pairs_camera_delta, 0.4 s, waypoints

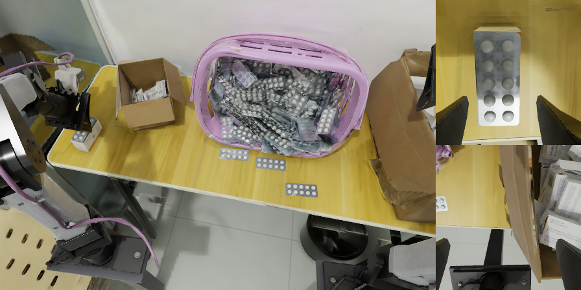R 423 -73 527, 8 9 99, 99 12 -9, 87. L -387 -54 797, 15 6 99, 97 17 -16, 57. Camera 716, 0 -54 -84

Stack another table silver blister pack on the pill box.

R: position x=+0 y=+0 z=+0 rotation rx=+0.1 ry=+0.0 rz=+0.0 | L: position x=+42 y=-22 z=-52 rotation rx=+3.0 ry=+0.1 rz=+3.3 grip=-1
